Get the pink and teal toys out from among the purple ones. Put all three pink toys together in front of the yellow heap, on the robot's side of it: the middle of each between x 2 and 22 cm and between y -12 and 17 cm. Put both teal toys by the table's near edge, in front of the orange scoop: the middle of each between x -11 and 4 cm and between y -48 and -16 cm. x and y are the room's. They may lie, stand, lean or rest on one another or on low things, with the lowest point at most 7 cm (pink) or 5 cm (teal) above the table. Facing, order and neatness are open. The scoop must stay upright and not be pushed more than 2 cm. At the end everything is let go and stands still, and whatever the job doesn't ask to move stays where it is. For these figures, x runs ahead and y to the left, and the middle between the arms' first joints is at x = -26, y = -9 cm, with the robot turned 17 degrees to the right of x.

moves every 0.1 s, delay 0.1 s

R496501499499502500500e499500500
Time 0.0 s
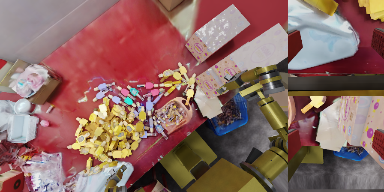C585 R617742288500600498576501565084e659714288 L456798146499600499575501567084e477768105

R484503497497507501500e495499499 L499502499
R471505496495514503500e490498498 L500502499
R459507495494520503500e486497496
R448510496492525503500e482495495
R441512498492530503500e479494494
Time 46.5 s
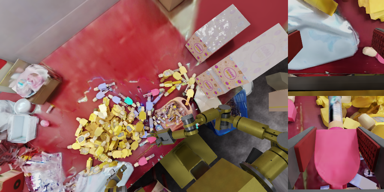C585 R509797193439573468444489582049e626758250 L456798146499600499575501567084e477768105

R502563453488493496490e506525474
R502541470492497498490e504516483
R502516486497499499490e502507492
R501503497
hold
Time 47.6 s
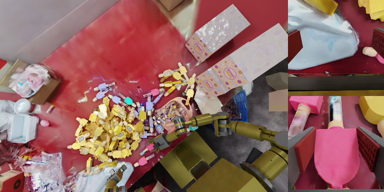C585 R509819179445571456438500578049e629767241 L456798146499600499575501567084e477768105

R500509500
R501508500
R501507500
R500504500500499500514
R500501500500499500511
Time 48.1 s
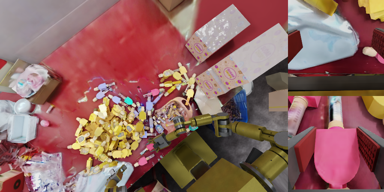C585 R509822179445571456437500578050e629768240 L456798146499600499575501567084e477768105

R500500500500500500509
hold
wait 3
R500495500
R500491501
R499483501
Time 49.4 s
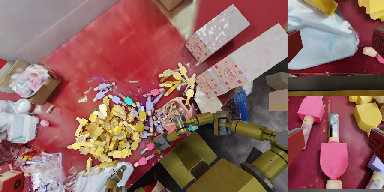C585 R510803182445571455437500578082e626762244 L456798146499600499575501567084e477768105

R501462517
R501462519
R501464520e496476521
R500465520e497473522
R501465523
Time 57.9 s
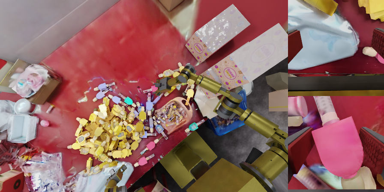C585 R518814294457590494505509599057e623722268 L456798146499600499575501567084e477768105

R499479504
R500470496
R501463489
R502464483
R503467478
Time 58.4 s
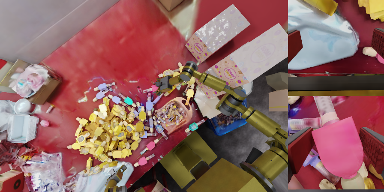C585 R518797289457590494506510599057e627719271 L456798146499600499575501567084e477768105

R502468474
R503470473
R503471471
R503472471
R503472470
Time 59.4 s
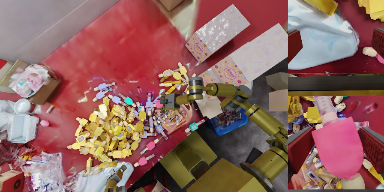C585 R522769259457590494505509599057e629716274 L456798146499600499575501567084e477768105

hold
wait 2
R499513482500496499490e495508495
R499543432501483496490e481528481
R503568373502468494490e466548461
R512568333500460496490e462558444
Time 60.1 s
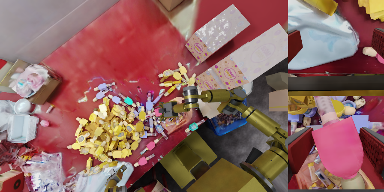C585 R522786232464592486481507598057e623724266 L456798146499600499575501567084e477768105

R511535395499476499490e479535464
R515520400498477502490e484530462
R522516376497471504490e482534451
R519505402496478504490e487524460
R508500462498492502490e495509483
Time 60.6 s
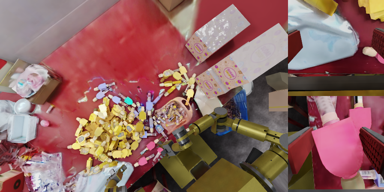C585 R532798171472590467436508576057e612742245 L456798146499600499575501567084e477768105

R501500492
hold
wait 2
R500506501
R500512500
R501513500
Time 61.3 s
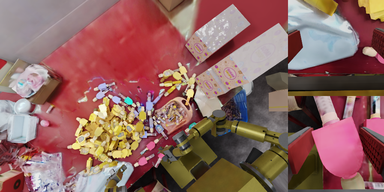C585 R532801170472590467436508576057e612746242 L456798146499600499575501567084e477768105

R501512500e504515491
R500513500e504518488
R501512498
R501512499
R500513500
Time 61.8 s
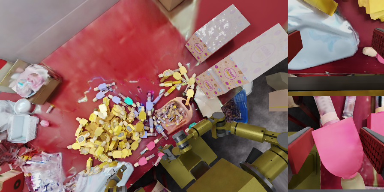C585 R532807170472590467436508576057e615752239 L456798146499600499575501567084e477768105

R500513500e504512491
R500513500e504513489
R500513498
R501512499
R501512500
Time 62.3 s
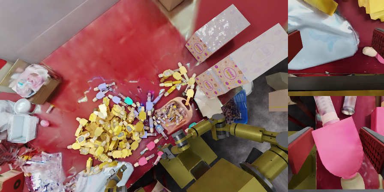C585 R532814170472590467436508576057e617757237 L456798146499600499575501567084e477768105

R500513500
R500512500
R501511500e503507493
R501510500e503507493
R500507499
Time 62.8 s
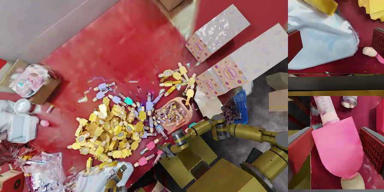C585 R533821170473590467436508576057e619760236 L456798146499600499575501567084e477768105

R500506500
R500504500500499499514
R500501500500499499510
R500500500500500500508
hold
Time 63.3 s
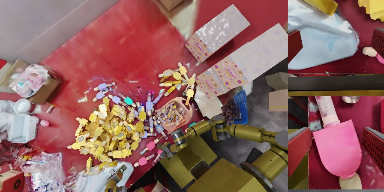C585 R532822170474591467435509576065e619761235 L456798146499600499575501567084e477768105

hold
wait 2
R500495500
R500491500
R499483500
R499477500
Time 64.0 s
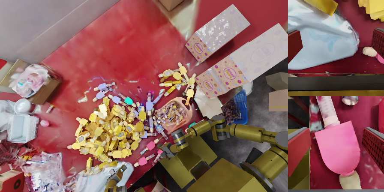C585 R533819170474591467435509576065e618759236 L456798146499600499575501567084e477768105

R495471509500500500518
R490466518500500500518
R486466525500500501514
R485471530500500501504
R491484518
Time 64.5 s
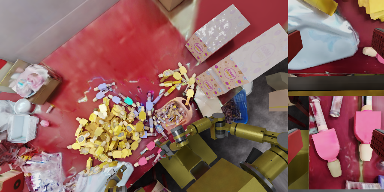C585 R527802180473590466435509575082e614751239 L456798146499600499575501567084e477768105

R497495505
hold
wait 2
R493495507499502502500e502499505
R475479530495508508500e510498519
R455455564490516515500e520496536
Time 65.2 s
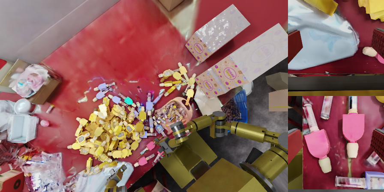C585 R522797186467587465439508579082e616747245 L456798146499600499575501567084e477768105

R443427599489522523500e530491548
R446401625490525528500e537487552
R472437580495515517500e523491531
R483429584497515518500e524490528
R485388614496519528500e534485536
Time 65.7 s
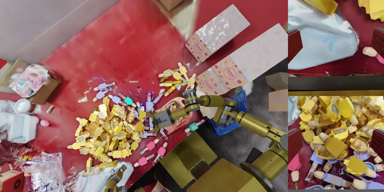C585 R498756234424559472467503594082e629743264 L456798146499600499575501567084e477768105

R496430575498512517500e522490522
R505444556499509512500e517491515
R506444550499509512500e515492513
R504473526500505506500e508496507
R501496504
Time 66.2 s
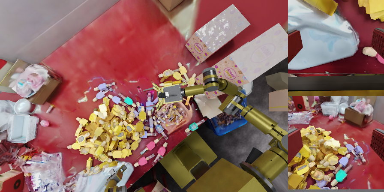C585 R498723266408536486485500599082e638738274 L456798146499600499575501567084e477768107

hold
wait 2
L500481503
L501462506
L501455513
L501456516
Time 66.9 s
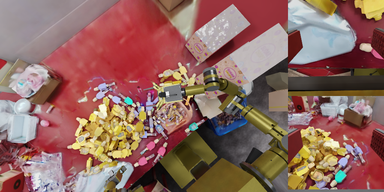C585 R498723266408536486485499599082e639738274 L456786147499600498575502567084e474760113

L501458518e477461513
L500458519
L501459520
L502460521
L501459522e489456514
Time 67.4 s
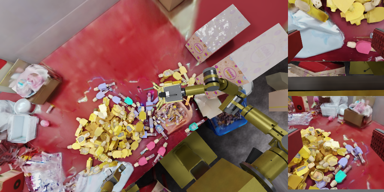C585 R498723266408536486485499599082e639738274 L457764158499600499575501567084e467740123

L502459523e490454511
L501461522
L502460523
L502477514
L500494504e495490497
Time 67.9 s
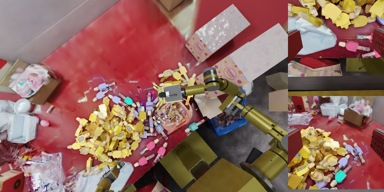C585 R498723266408536486485499599082e639738274 L458745169499600499575501567084e464721129

Le495496495
hold
hold
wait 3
L501502503e501500501
L502507514501498501500e503503503
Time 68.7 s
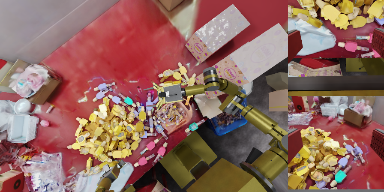C585 R498723266408536486485499599082e639738274 L458746169499600499575501566084e464720129

L503515527503496501500e506506506
L503524540504496502500e509510509
L503530549505496503500e512512511
L501535557506495505500e515514513
L499539563507496508500e518515514
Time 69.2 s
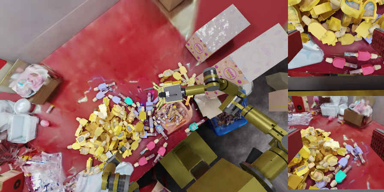C585 R498723266408536486485499599082e639738274 L458758193493599508568499573084e469724133

L497540566508498510500e520517515
L496539567509499512500e521517514
L497537569510502514500e523518514
L499532568510505515500e524518513
L504527566510507516500e525517512
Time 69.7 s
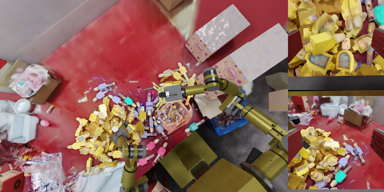C585 R498723266408536486485499599082e639738274 L455777231469591527569502573084e480733141

L510520563510509516500e524516510
L516514559510511515500e522514509
L521509553509512513500e520513507
L523505546508512511500e518510506
L523503537506511510500e515509504
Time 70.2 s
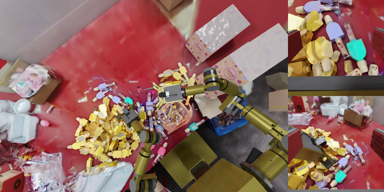C585 R498723266408536486485499599082e639738274 L463783263454573551581510558084e491739146

L519502525504508507500e511506503
L513501514502504503500e506504501
L505501504e502501500
hold
hold
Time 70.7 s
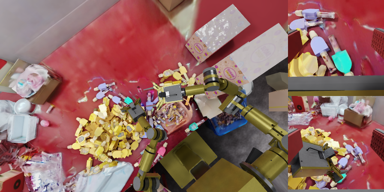C585 R498723266408536486485500599082e639738274 L469784270454568557584514552084e496741147

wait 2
L499506501500500500494
L497511502500500500494
L497514502500500500494
L498509501
L498509501
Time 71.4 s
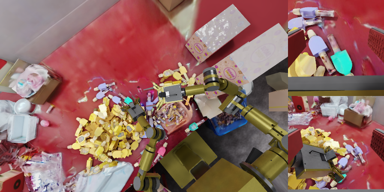C585 R498723266408536486485500599082e639738274 L468789271454568557584514552077e496742147

L498512502
L498514502
L498509501
L499509501e505506499
L498512501e506507499
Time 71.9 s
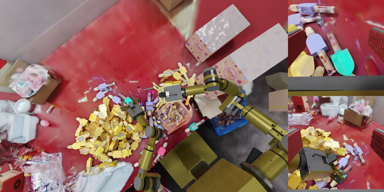C585 R498723266408536486485500599082e639738274 L466794272453568557584514552077e497744147

L498514501
L499509501
L499509501
L499512502
L498514501
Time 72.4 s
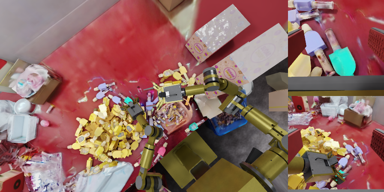C585 R498723266408536486485500599082e639738274 L465800273454568557584514552077e499745147

L499509500
L499509500
L499511502
L499511501
L499509500
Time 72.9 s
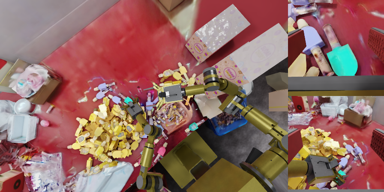C585 R498723266408536486485500599082e639738274 L465806273454568557584514552077e500746147

L499509500
L500509501
L500508500
L500506500
L500506500
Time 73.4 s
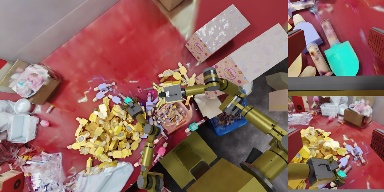C585 R498723266408536486485500599082e639738274 L464810274454568557584514552077e501746147

L500506500
L500505500
L500504500
L500503500
L500504500
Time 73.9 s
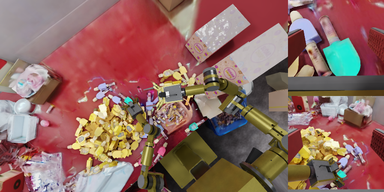C585 R498723266408536486485500599082e639738274 L464813274454568557584514552077e502747147

L500504500e506502501
L500503500e506502501
L501504500
L500503500
L500502500
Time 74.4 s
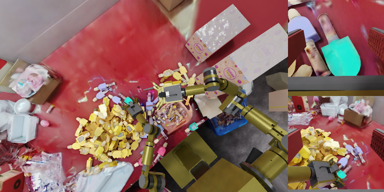C585 R498723266408536486485500599082e639738274 L464814274453568557584514552077e503747147

L500502500
L500502500
L500502500
L500502500
L500503500
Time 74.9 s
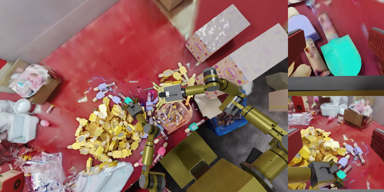C585 R498723266408536486485500599082e639738274 L464815274453568557584514552077e504747148

L500503500
L500502500
L500502500
hold
hold
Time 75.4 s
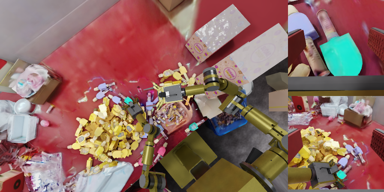C585 R498723266408536486485500599082e639738274 L464817274454568557584514552077e504747148

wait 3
L501505500500499501500
L502510500
L502510500
L501508500
L500506500
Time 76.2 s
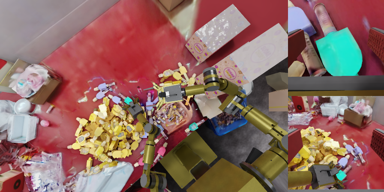C585 R498723266408536486485500599082e639738274 L465821274453568556583514553077e506746149

L499504500
L500504500
L500504500
L502502499
L505499499
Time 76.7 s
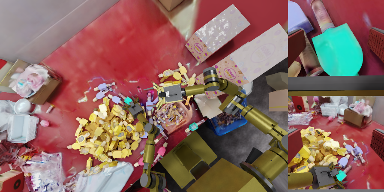C585 R498723266408536486485500599082e639738274 L465822274452567556584515553077e506745150

L504500499
L503499500
L501500500500500500460
L500500500500500500460
L500500500500500500469
